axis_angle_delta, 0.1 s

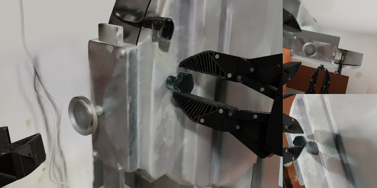R 423 -165 556, 100 -1 0, 0 28 -96, 29. L 510 -2 517, 1 -100 0, -98 -1 21, 65. Camera 188 157 695, 65 -68 -35, -72 -69 0

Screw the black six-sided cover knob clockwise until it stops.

right position: 0.3 -0.8 -0.3; rotation: 1.00 -0.01 -0.05 20.2; gripper: 1.6
left position: 0.0 0.0 0.0; gripper: 6.4
